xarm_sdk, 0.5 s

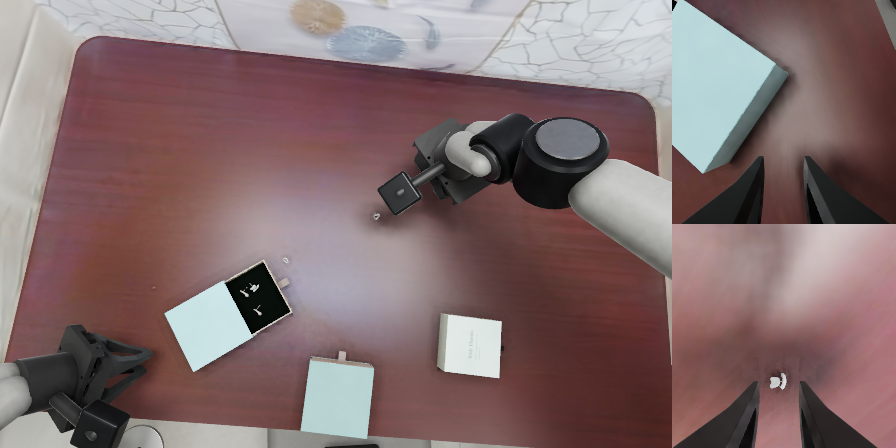R 503 -117 47, 0 0 -100, 88 48 0, 23. L 266 313 54, 0 -53 -85, -86 44 -27, 23. Camera 347 67 590, 17 -5 -98, -6 -100 4
right.set_servo_cartesian([502.7, -117.4, 47.3, -179.8, 0.0, 118.7])
right.set_gripper_position(217)
left.set_servo_cartesian([266.1, 312.7, 54.3, -162.2, -26.8, -125.2])
left.set_gripper_position(216)

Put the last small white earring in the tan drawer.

right.set_servo_cartesian([509.6, -134.1, 42.1, -179.6, 0.2, 118.3])
right.set_gripper_position(223)
left.set_servo_cartesian([268.2, 312.7, 56.0, -162.0, -26.7, -125.3])
left.set_gripper_position(227)
